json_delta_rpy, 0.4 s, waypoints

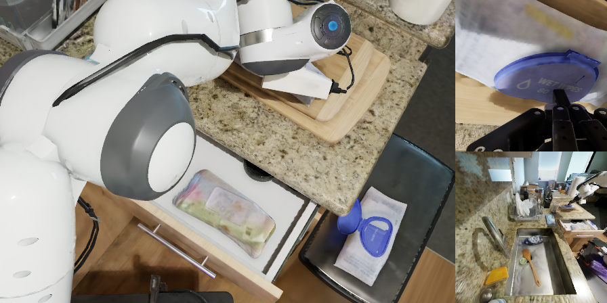R 681 -414 86, 58 1 -81, 14 98 11, 0. Camera 4 -198 846, 47 -9 -88, -4 -100 8

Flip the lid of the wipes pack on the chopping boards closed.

{"arm": {"position": {"x": 0.6, "y": -2.7, "z": -9.8}, "rotation": {"roll": -0.1, "pitch": -0.5, "yaw": -0.3}}}
